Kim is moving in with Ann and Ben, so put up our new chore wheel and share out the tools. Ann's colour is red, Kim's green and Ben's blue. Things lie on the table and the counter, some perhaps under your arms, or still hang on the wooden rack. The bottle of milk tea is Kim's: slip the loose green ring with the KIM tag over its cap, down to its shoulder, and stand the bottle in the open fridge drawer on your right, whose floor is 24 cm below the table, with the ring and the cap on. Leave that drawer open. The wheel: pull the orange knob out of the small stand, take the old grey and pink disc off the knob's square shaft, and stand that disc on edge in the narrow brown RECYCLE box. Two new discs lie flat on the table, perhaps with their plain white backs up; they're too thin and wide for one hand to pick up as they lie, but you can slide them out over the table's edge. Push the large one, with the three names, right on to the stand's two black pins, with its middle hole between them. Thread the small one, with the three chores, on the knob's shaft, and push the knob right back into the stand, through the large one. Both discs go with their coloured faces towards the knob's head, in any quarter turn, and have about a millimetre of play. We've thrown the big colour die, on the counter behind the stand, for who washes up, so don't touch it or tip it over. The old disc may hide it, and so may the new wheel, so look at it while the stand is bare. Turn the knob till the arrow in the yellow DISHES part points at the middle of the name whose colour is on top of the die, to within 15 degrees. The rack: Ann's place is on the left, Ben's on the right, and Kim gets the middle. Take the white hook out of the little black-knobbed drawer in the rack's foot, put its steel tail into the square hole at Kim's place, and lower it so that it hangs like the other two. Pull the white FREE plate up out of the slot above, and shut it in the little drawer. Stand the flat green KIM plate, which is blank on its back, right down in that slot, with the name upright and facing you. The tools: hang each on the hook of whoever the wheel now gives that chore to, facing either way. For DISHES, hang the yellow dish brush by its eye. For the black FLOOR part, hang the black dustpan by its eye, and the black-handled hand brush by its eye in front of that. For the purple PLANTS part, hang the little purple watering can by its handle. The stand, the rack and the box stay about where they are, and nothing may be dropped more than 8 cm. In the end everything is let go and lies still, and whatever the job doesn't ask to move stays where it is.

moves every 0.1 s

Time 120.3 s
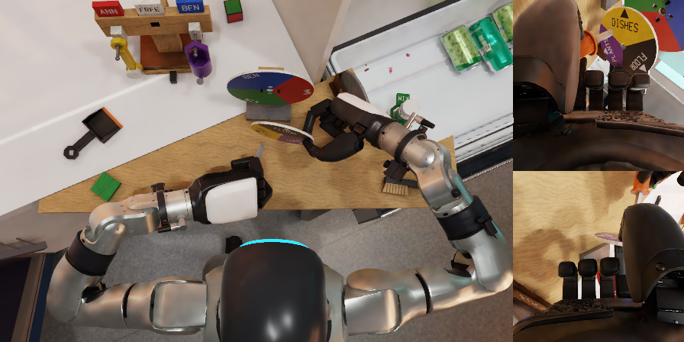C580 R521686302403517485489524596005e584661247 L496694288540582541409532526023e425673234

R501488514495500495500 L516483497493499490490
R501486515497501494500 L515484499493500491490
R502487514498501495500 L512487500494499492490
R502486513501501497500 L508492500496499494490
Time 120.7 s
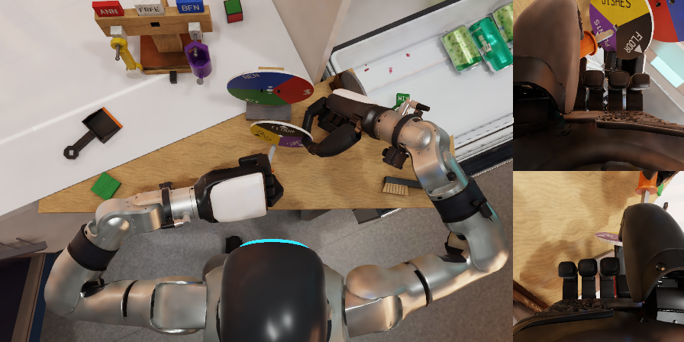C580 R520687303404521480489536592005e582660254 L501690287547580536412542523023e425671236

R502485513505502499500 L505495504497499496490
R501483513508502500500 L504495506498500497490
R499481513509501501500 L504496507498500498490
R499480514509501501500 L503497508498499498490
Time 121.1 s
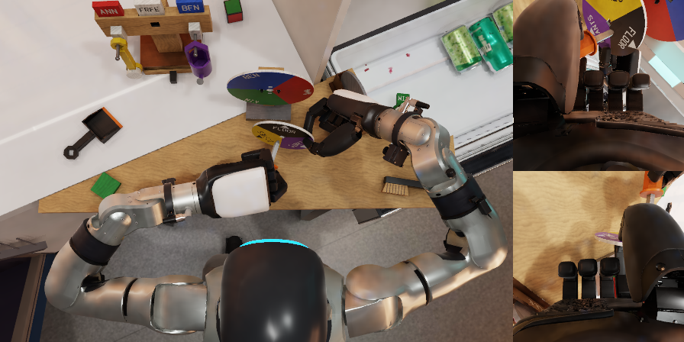C580 R521687303404522480490538592005e582660255 L503688288550580534413544523023e425671239

R499480514510501501500 L503497508
R499484511508501501500 L502498508499499498490
R499489507505501501500 L501499505
R500493504503500500500 L500499503
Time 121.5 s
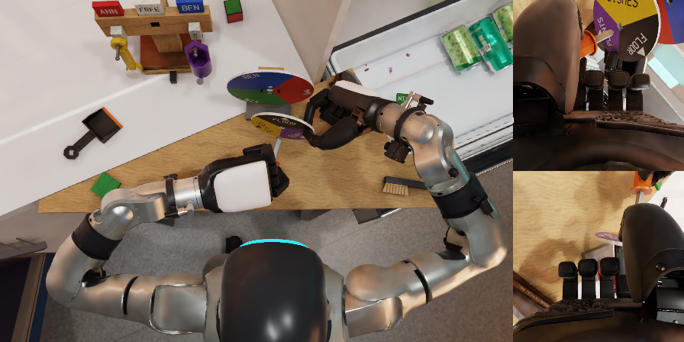C580 R521683306404522482490532594005e582659255 L504688290550580533414546521023e425671240

R500497502 L499498503
L499498503
L500498502
L500498502
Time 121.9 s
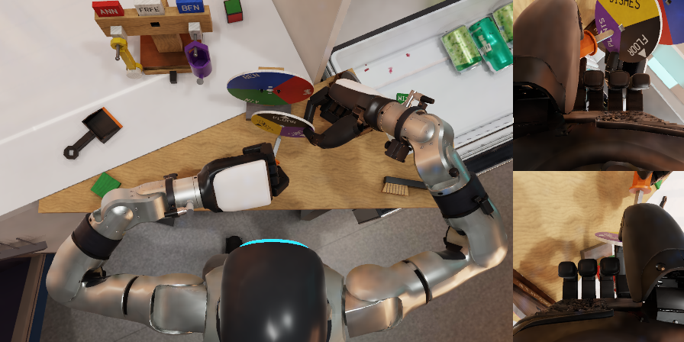C580 R521683306404522483490531594005e581659255 L504688290551580533414546521023e426671240

L500498502
L499499502
L500500501
L500500500
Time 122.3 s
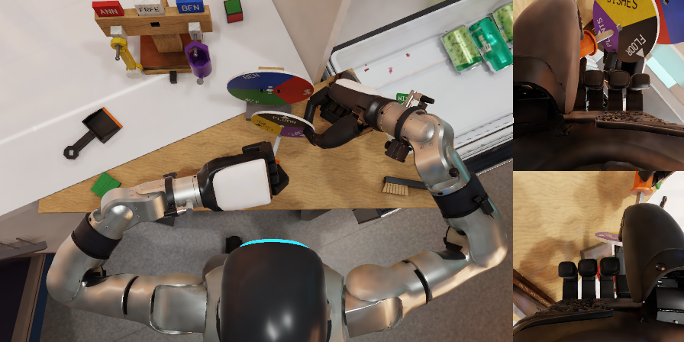C580 R521683306404522482490531594005e582659255 L504688291551579534414546521023e426671241

hold
hold
R499500500501505500500 L500500504
R498499500503509499500 L501501508
R498499499502508500500 L502502509
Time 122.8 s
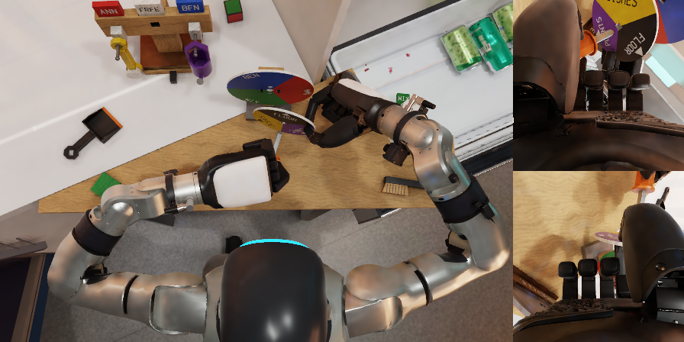C580 R521683307403524489496529596005e582659254 L504687292551579535414546522023e426671242

R498499498500504500500 L502503508
L501503505
R501502500 L500502503
L501502504
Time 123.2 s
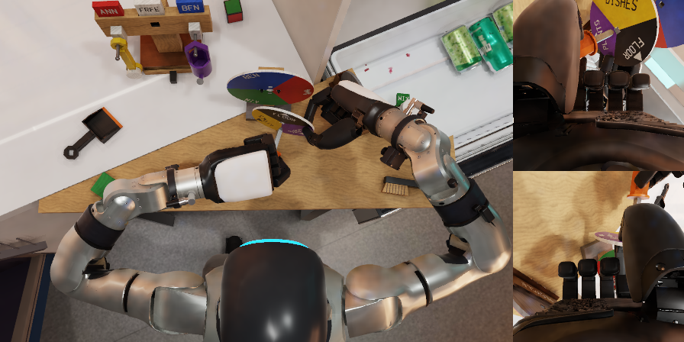C580 R520682307403524491499529596004e582659253 L504688294551579534414546521023e426672244

L502500506
L502501507
L501502508
L502502508
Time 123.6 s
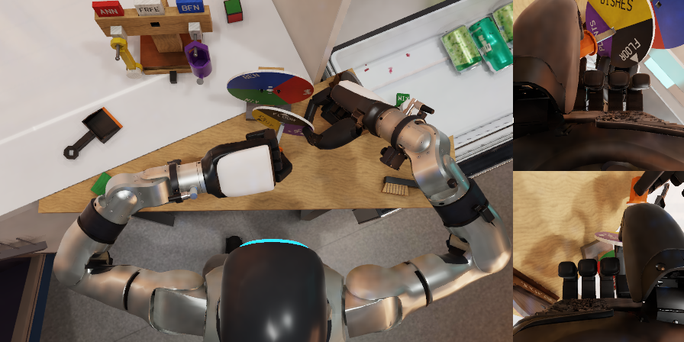C580 R520682307403524492499529596004e582659253 L505688297551579534414547521023e427672247

L502501508
L501501505
L500501503
hold
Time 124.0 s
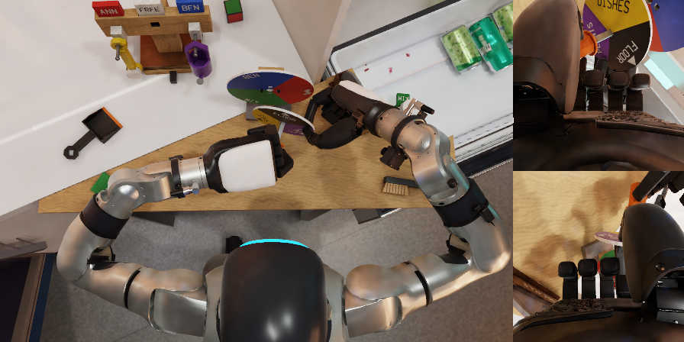C580 R521683307403524492499529596004e582659253 L506688298551579533414547521023e428673249

hold
hold
L501500507
L503500512
L505500514
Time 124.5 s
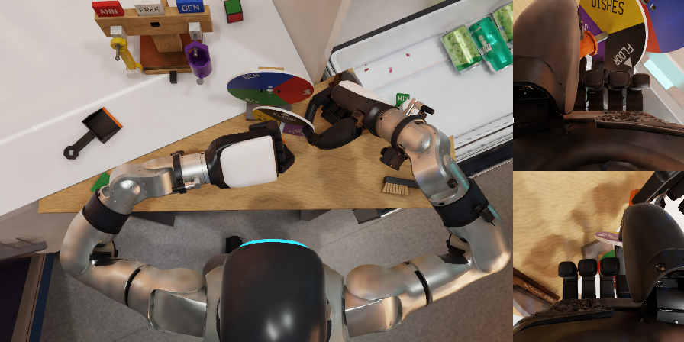C580 R521683307403524492499529596004e582659253 L506688301551579534414546522023e429673251

L504501513
L503501511
L501501507
L501500506
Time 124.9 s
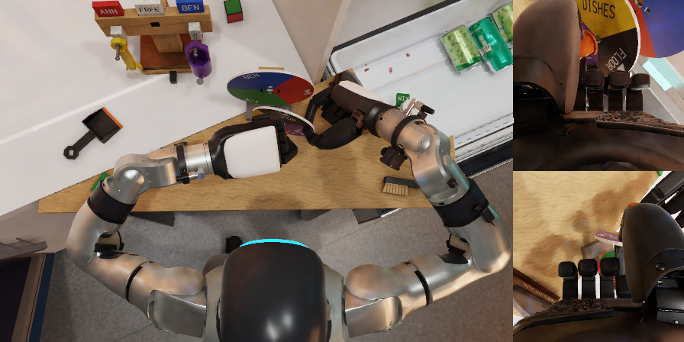C580 R521683307403524492499529596004e582659253 L508688304551579534414546521023e431674254

L502500507
L502500508
L502500508
L501500506
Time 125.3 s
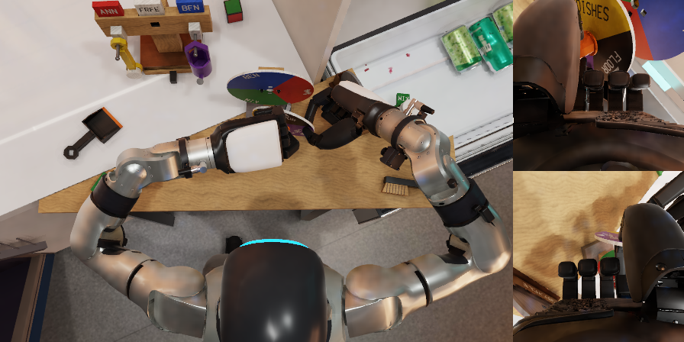C580 R521683307403524492499529596004e582659253 L508688306551579534414546521023e432674256

L500500503
hold
hold
hold
R500500500500499500531
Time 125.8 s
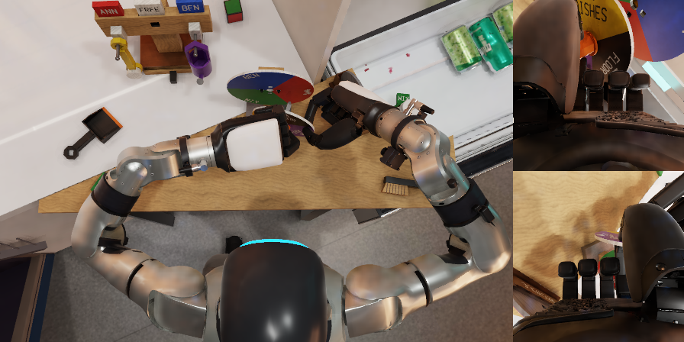C580 R521683307403524492499529596007e582659253 L508688307551579533414546521023e432674257

R500500500500500500531
R500500499500500500519
R501500501500501500505 L501498501
L501498501
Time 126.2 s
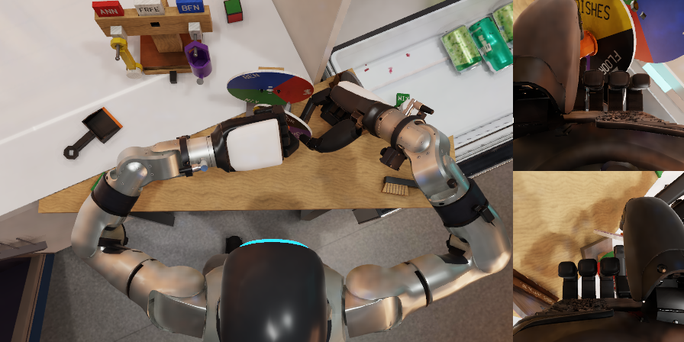C580 R520683307403523491498529596025e582659253 L508688307550580534414546521023e432674257

L501498501
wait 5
R511492501
R521484502500499499500
R530481502504495499500
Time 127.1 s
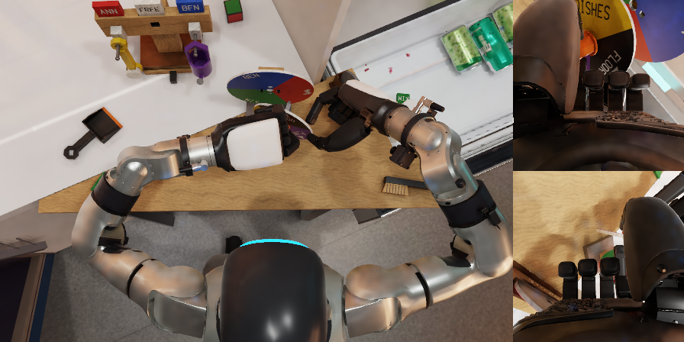C580 R525680306403523490498530595025e583657252 L508688307550580534414546521023e432674257

R533483502508491500500
R532488498513486500500
R529492494516483499500
R529496489518482498500 L498500500499496496490
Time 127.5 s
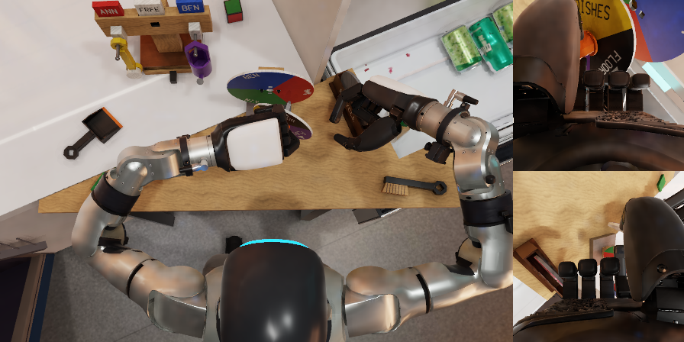C580 R536678305406525479483519597025e584657248 L508688307551579534414546520023e432675256

R530498486519483497500 L496500500499493493490
R531501483519484496500 L494498499499491491490
R532503480520485494500 L494494500501490491490
R521500486515489496500 L496494501501493494490
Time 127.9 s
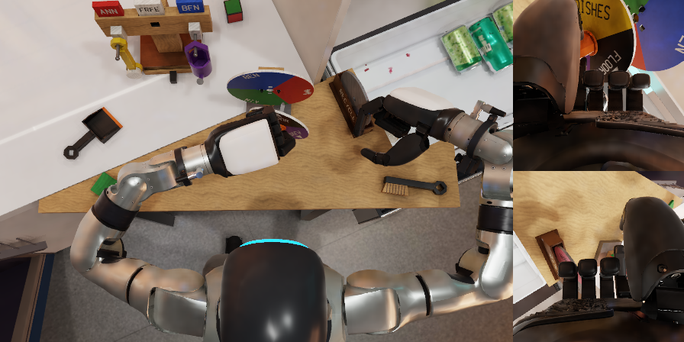C580 R547680299412535469468503595025e585660243 L507689306555575536417555510023e431678250

R521503487514492494506 L496494501501494495490
R524507485513493492506 L496497500501494495490
R525509484512494492500 L496499498500493495490
R526508486512495490505 L496497499501493494490
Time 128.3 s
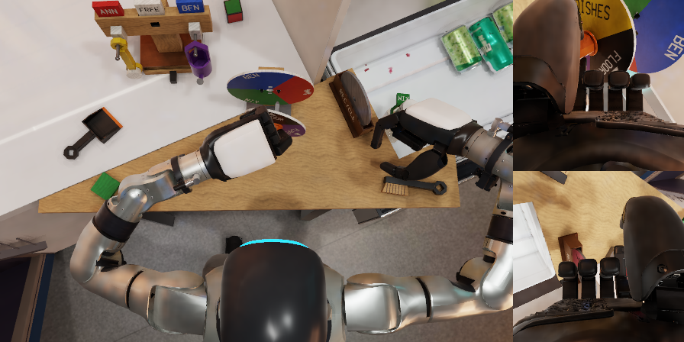C580 R556684294418547468461494592028e586661240 L505689306557572540421561503023e430680246

R527512486511496488500 L496497499500493494490
R526512487509497488500 L496498499500494495490
R527513489508499486500 L497498502500496496490
R529516490506500484500 L496499506501497498490
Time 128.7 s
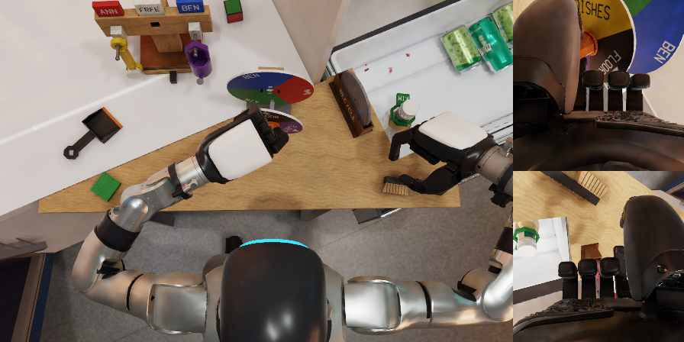C580 R566690289427562471458493591029e586662236 L504688307558568544425566498023e430682243

R522512493505501487500 L497500506
R522511495504502486505 L498501504
R524513495503503483505
R526515496501504480505 L501502498
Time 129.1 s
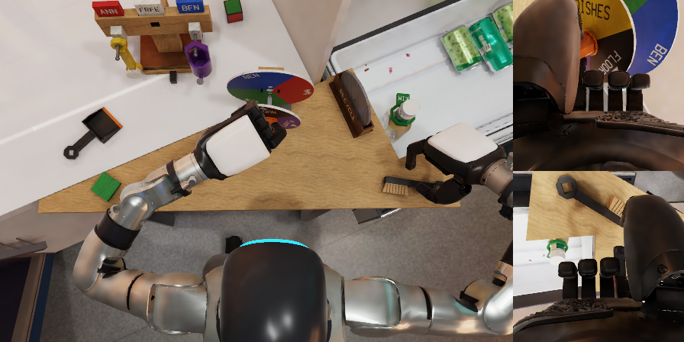C580 R575696286440576475461499592031e586661231 L503688309558568545425566497023e430682243

R525514499501505479500 L501502498
R522512501500506479500 L501502498
R519510501499506480500 L501502498
R512505502499504486500 L501502498
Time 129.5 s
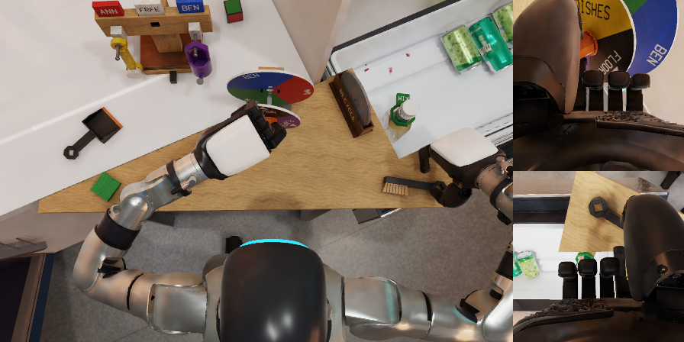C580 R583701286459588478468509594032e586662227 L503688309558568545425566497023e430683243

R510504502499504487500 L501502498
R510505501498505487500 L500501498
R509506500498504487500
R508504501498504488500
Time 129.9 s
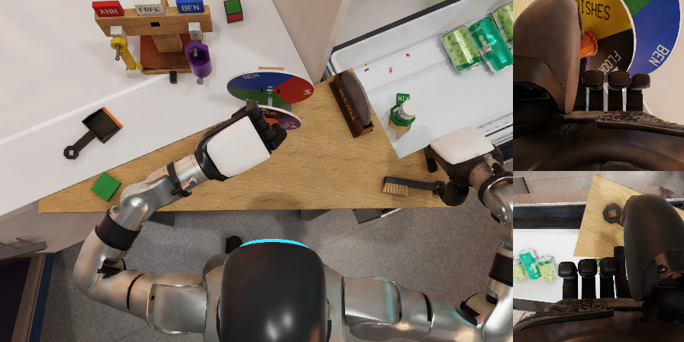C580 R586702286472593478475515596032e586662226 L503688308558568545425566497023e430683243

R507504501497505487500
R507504500497506486500
R507504499496507483500
R508504499495507481500
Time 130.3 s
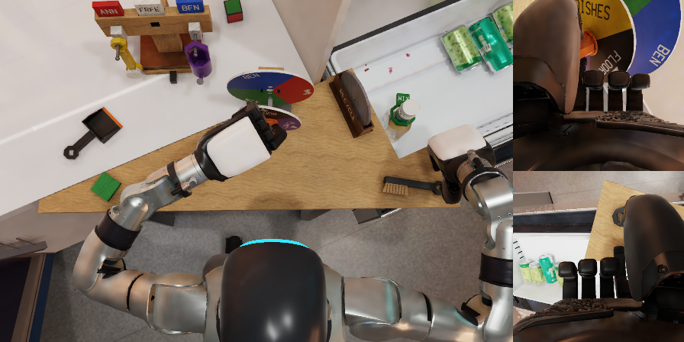C580 R588703287487596477484521597032e586661226 L503688308558568545425566497023e430683243

R506503499496505486500
R504503498497503493500
R502502498
R501501499
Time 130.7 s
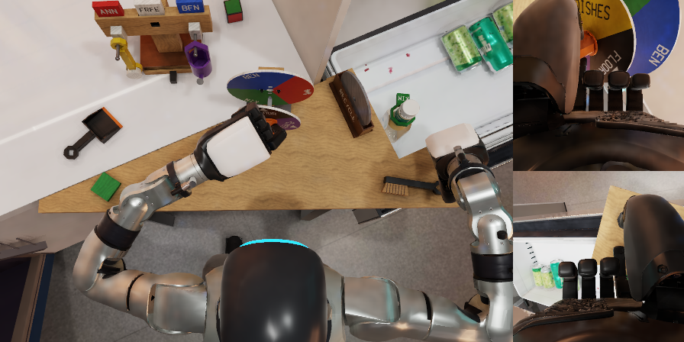C580 R589703287494597475489524596032e586659228 L503688308558568545425566497023e430683243

R501501499
hold
hold
hold
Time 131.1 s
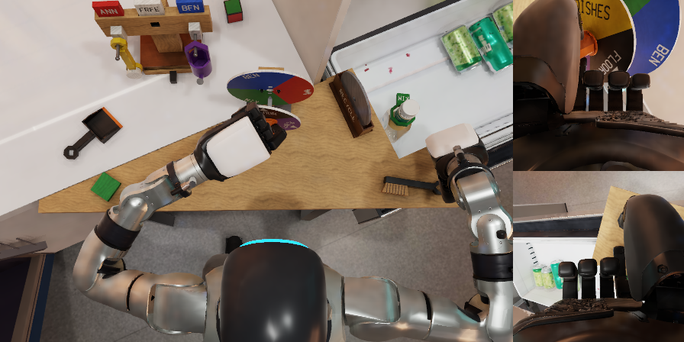C580 R589704287495597475490525596032e586659228 L503688308558568545425566497023e430683243

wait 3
L501500505500499499490
L501501510501498498490
L501501509
L499503507
L500501507
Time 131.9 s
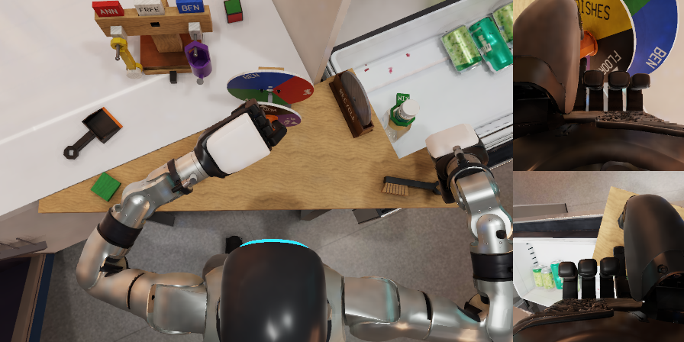C580 R589704287495597475490525596032e586659228 L503688310559567546426567496023e431684244

L500501510
L501501511
L501502510
L501503507
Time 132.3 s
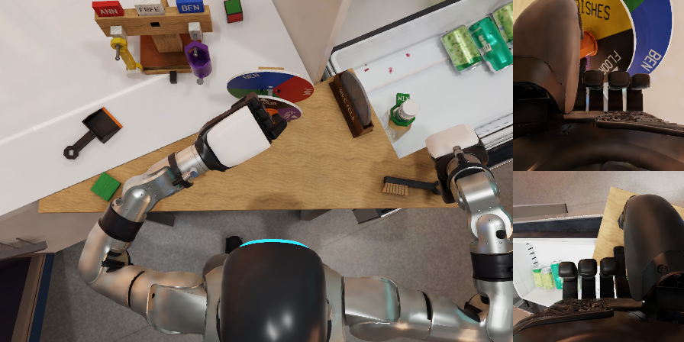C580 R589704287495597475490525596032e586659228 L503688313559567546426567496023e432684246

L500502508
L501501509
L501501507
L500502505
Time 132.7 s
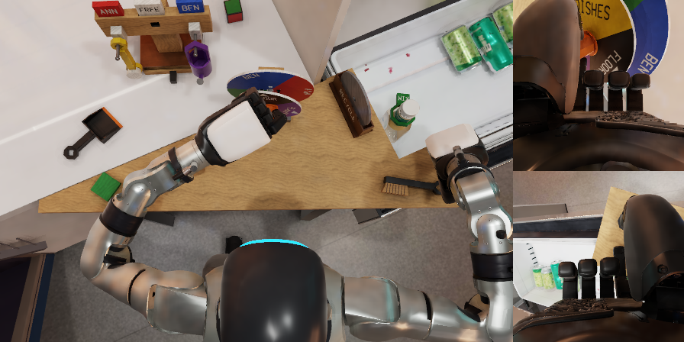C580 R589704287495597475490525596032e586659228 L503688315559567546426568496023e433684248

L500501503
L500501503
L500501502
L501501502
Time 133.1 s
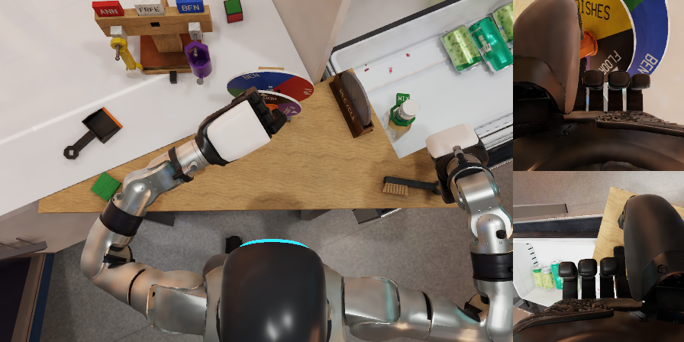C580 R589704287495597475490525596032e586659228 L504688315559567546426568496023e433684248

L500501502
hold
hold
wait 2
L500500505
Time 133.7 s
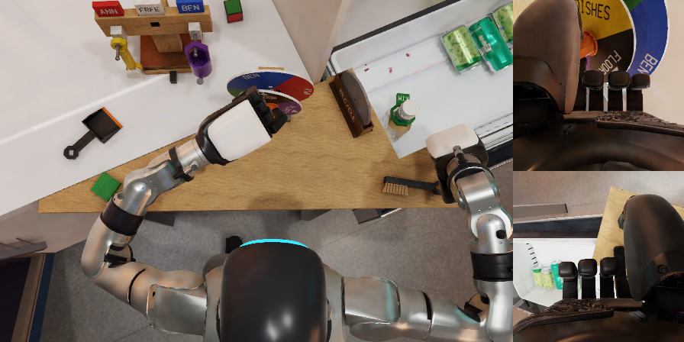C580 R589704287495597475490525596032e586659228 L504688316558567547426567496023e433684248

L500500509501501501490
L500501507
L500501507
L501500507
